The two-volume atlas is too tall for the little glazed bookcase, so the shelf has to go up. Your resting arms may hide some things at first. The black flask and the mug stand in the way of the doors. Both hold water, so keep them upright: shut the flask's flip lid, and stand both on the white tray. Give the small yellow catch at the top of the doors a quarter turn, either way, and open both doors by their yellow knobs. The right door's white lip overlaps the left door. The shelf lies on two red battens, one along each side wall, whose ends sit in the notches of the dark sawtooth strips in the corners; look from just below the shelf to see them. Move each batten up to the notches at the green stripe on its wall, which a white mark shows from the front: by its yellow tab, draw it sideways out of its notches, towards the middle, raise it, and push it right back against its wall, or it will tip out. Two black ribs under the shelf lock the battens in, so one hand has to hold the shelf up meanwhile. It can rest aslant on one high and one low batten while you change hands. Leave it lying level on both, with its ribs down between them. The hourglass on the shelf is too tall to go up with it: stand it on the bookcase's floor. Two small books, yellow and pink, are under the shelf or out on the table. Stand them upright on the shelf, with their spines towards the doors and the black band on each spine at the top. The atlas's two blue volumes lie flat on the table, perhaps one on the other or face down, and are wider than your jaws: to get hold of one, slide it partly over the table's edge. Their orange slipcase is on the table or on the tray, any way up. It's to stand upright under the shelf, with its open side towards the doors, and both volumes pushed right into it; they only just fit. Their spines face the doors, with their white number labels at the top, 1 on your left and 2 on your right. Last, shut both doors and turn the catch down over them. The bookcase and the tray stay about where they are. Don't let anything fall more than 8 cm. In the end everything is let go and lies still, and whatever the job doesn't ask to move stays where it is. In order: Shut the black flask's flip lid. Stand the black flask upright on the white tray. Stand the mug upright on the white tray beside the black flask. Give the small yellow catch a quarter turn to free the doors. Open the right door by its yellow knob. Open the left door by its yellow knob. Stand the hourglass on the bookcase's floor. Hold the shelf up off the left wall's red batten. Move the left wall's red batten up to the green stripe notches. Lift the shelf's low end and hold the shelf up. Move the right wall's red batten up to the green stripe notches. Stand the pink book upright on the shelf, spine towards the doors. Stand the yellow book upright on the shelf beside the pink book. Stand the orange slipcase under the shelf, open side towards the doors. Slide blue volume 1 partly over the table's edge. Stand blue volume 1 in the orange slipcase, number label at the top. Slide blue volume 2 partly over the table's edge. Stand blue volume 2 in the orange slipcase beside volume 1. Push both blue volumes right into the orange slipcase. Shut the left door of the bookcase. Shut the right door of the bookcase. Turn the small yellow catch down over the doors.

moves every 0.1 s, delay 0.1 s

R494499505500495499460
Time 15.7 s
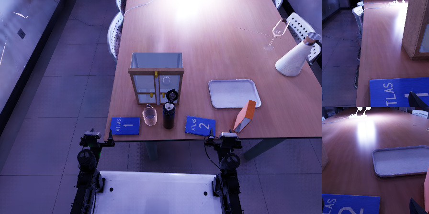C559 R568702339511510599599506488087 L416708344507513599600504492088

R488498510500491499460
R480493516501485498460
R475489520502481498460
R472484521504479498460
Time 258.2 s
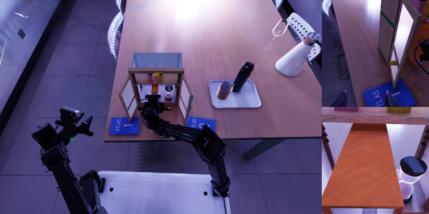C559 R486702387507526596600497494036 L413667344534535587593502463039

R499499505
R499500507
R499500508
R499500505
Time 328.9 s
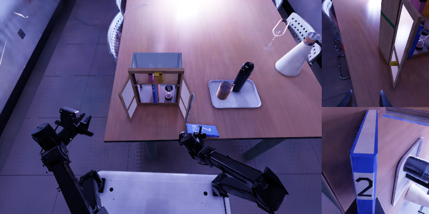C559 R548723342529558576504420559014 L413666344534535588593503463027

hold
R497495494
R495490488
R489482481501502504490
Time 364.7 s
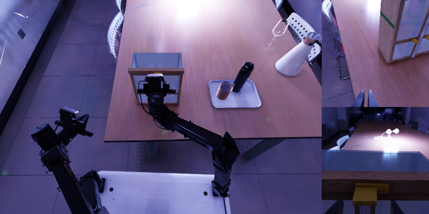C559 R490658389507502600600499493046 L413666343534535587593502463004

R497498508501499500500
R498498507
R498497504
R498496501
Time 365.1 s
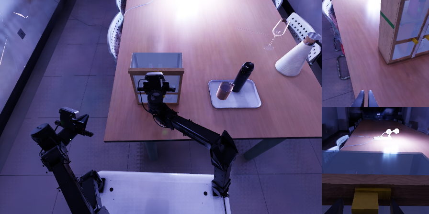C559 R490659391507502600600498493046 L413666343534535587593502463004

R498497501501499501495
R498497501501499501495
R498497500501499501492
R498497500501499501492
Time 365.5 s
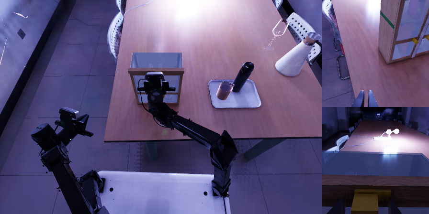C559 R490659392507502600600498493041 L413666343534535587593502463004

R498497501501499501492
R498497500501499501492
R498497500501499501492
R498497500501499501492
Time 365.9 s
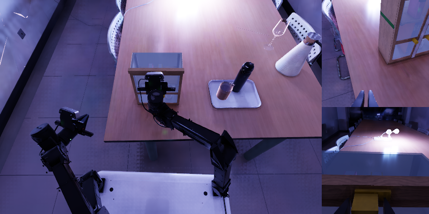C559 R490659392507502600600498493030 L413666343534535587593502463004

R499496501501499501492
R499497501501500501492
R499497500501500501492
R500497500501500501495
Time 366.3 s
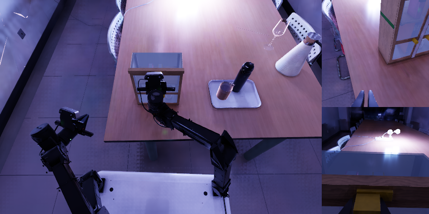C559 R490659392506502600600498494024 L413666343534535587593502463004

R500497501501500501495
R500497501501500501506
R499497500
R499497500
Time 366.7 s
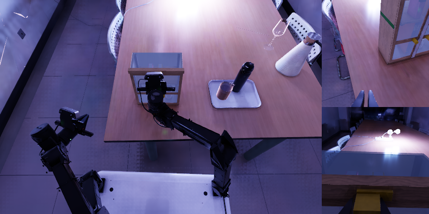C559 R490659392506502600600498494024 L413666343534535587593502463004

R500497500
R500497501
R500497501
R499497500
R499497500
R500497500
R500497500
R500497501
R500497501
R499497500
R499497500
R500497500
R500497501
R500497501
R500497500
R499497500
R499497500
R500497500
R500497501
R500497501
R500497500
R499497500
R499497500501500519500
R500497500501500537500
R500497501501500548500
R501497500501500551500
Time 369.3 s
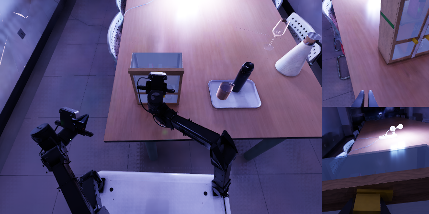C559 R489659392505503600597524495024 L413666343534535587593502463004

R501496500501500552500
R502496500501500552500
R503496500501500551500
R504497500501501551500
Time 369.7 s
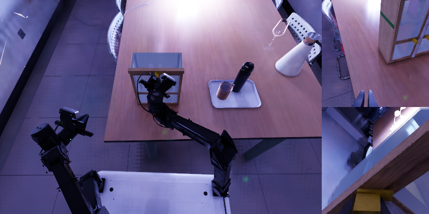C559 R488658392502504600565576496024 L413666343534535587593502463004

R504497500500501552500
R505497500500502551500
R506498500500502533500
R507498500500503515500
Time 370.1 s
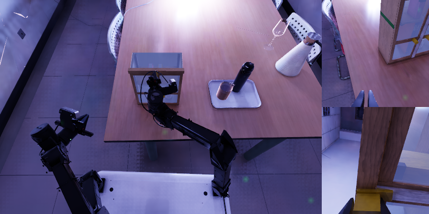C559 R488657392498503600510599497024 L413666343534535587593502463004

R507499500500503504500
R507499500500503501500
R507499500500503501500
R507499500500503501500
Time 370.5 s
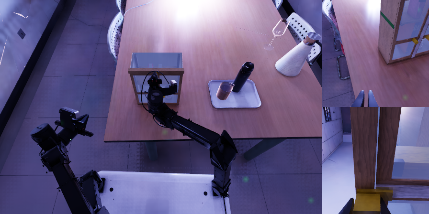C559 R488657392498503600503600498024 L413666343534535587593502463004

R507499500500503501500
R507499500500503501500
R507499500500503501500
R507499500500503500523
R507499500500503500523
R502498500500501500514
R499498499
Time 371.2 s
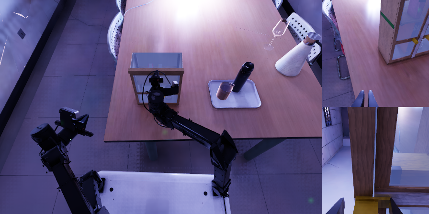C559 R490657392501503600502600497045 L413666343534535587593502463004

R498497499
R498498499
R498498499
R498497499
R498497499
R498498499
R498497499
R498497499
R498497499
R498497499
R498497499
R498497499
R498498499
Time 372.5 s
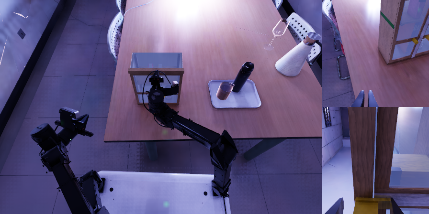C559 R490657392502503600502600497046 L413666343534535587593502463004

hold
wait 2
R499500490
R499500480
R500501469
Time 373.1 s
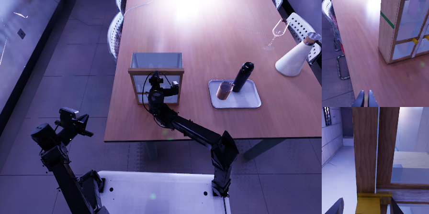C559 R490657389500503600502600497046 L413666343534535587593502463004

R501501465
R502501472
R502501472
R502502471
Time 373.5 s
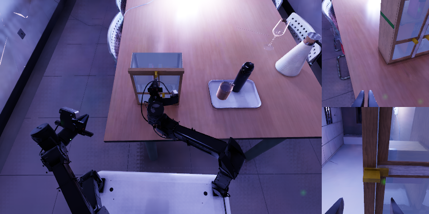C559 R489657377500503600502600498046 L413666343534535587593502463004

R501501472
R502501485
R502502488
R502503487
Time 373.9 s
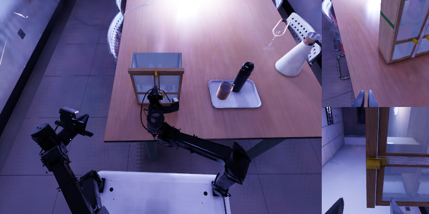C559 R489656368500502600502600498046 L413666343534535587593502463004

R501502486
R501502489
R501503491
R501503492
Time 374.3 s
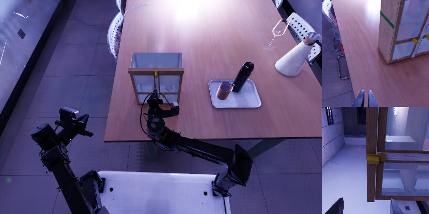C559 R489656364500502600502600498046 L413666343534535587593502463004

R501502493
R501502493
R501502493
R501503495
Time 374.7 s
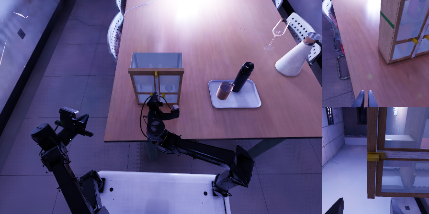C559 R489656360500502600502600498046 L413666343534535587593502463004

R501503498
R501503500
R500502500
R500502500
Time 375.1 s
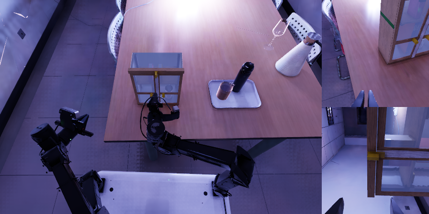C559 R489656359500502600502600498046 L413666343534535587593502463004

hold
hold
hold
hold
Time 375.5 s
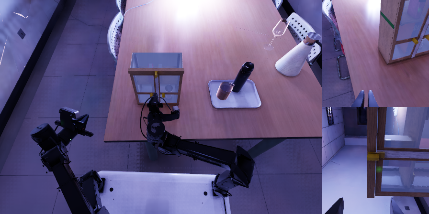C559 R489656359501502600502600498046 L413666343534535587593502463004

hold
hold
hold
hold
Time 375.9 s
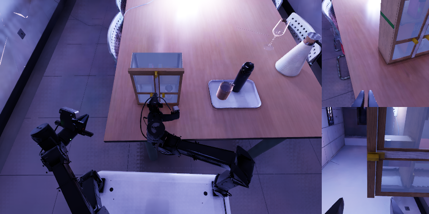C559 R489657359501502600502600498046 L413666343534535587593502463004

hold
hold
hold
hold
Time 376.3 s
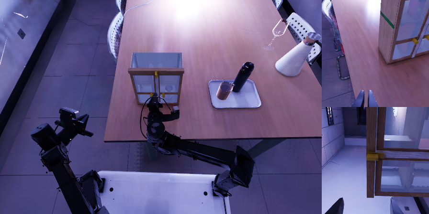C559 R489657359501502600502600498046 L413666343534535587593502463004

done
